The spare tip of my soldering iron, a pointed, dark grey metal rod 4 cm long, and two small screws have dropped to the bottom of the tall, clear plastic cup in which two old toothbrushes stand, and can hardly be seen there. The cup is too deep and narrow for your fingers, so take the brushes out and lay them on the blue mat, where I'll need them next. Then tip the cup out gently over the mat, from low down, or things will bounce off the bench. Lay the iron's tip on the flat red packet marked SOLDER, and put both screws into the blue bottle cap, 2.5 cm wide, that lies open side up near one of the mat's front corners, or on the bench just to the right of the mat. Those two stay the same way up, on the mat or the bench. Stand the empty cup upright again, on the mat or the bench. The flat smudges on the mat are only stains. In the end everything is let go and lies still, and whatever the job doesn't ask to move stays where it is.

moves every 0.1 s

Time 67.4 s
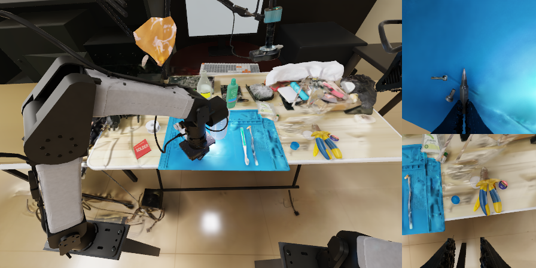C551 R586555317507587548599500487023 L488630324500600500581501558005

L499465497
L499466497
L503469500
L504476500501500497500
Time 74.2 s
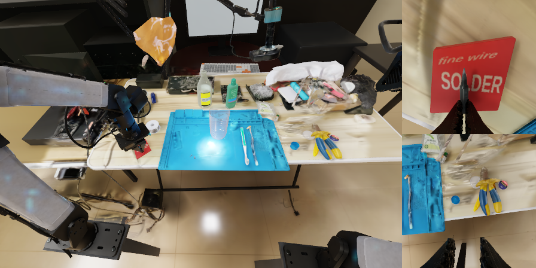C551 R586555317507587548599500487023 L435628332500600499581501558005

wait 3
L500501499
L500502499
R486506501498500502500 L500503499
R472512502496500504500 L500503500
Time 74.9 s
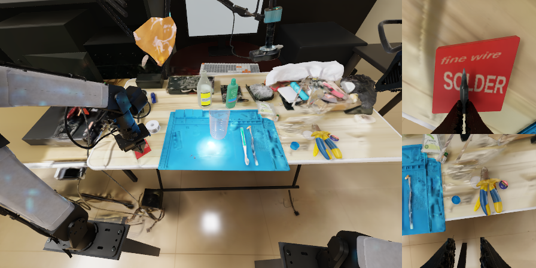C551 R584556318506588548599500488023 L434628332500600498581501558005

R467515502495500504500 L500503501
R464517501494500504500 L501502502
R465517500494501504500 L501502502
R463518501494501504500 L501501502
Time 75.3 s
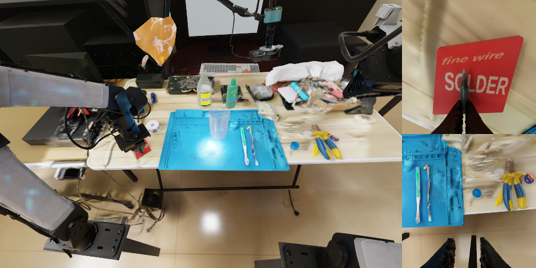C551 R571561318499591542600505492023 L434629331500600498581501558005

R461519501493501504500 L501501502500500499514
R461518502493501503500 L501501502500500500514
R460519503492501503500 L501501502500500500509
R473516503493502501500 L502499502
